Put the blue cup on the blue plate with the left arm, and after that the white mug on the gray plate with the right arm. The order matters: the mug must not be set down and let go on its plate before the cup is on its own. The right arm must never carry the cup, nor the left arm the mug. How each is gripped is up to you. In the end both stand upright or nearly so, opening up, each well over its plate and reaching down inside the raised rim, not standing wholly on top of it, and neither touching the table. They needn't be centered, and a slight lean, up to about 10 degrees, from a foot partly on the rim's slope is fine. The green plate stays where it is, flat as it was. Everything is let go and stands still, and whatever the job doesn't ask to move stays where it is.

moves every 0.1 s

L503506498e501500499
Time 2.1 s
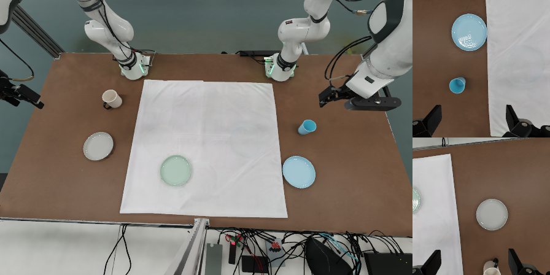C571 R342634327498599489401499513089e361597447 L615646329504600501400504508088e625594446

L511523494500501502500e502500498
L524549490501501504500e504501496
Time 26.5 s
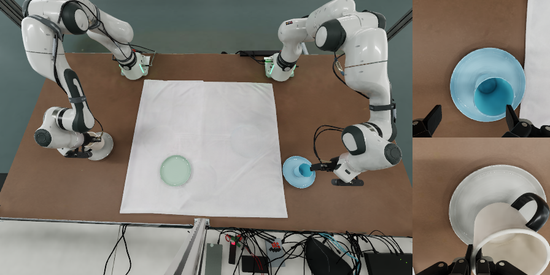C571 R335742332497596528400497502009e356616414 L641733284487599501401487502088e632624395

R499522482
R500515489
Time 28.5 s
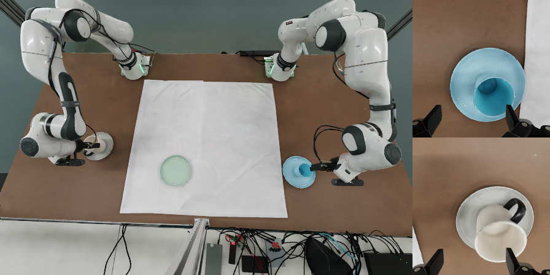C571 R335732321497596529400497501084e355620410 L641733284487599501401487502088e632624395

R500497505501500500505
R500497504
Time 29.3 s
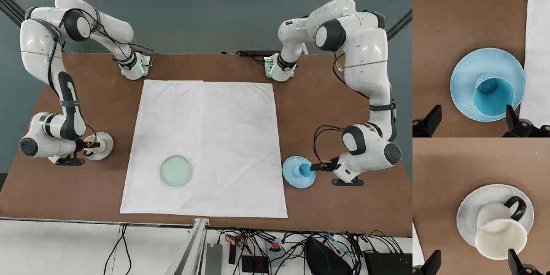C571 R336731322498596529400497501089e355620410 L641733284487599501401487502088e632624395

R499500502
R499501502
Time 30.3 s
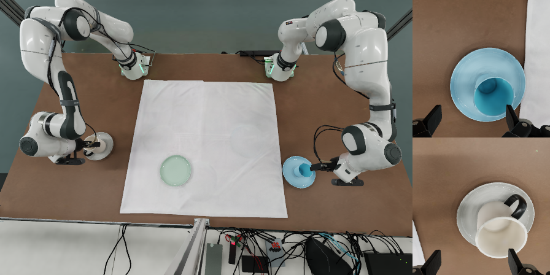C571 R336731323498595530400497502089e355619411 L641733284487599501401487502088e632624395

hold
hold
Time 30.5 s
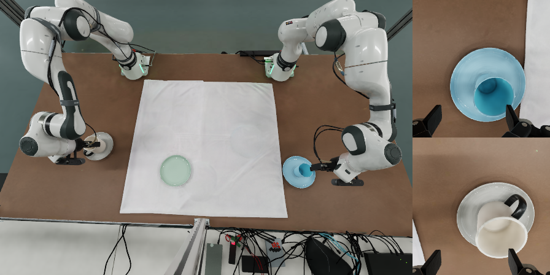C571 R336731323498595530400497501089e355619411 L641733284487599501401487502088e632624395

hold
hold
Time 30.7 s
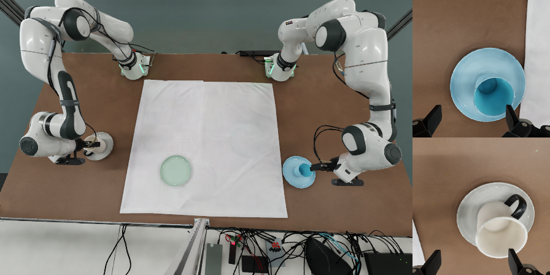C571 R336731323498595530400497501089e355619411 L641733284487599501401487502088e632624395

hold
hold
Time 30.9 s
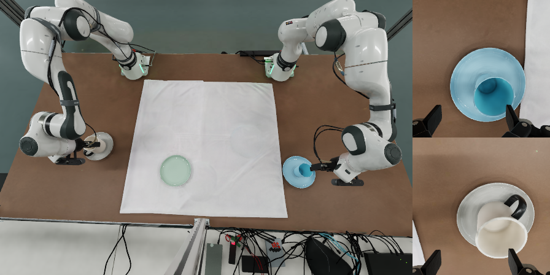C571 R336731322498596530400497501089e355619411 L641733284487599501401487502088e632624395

done
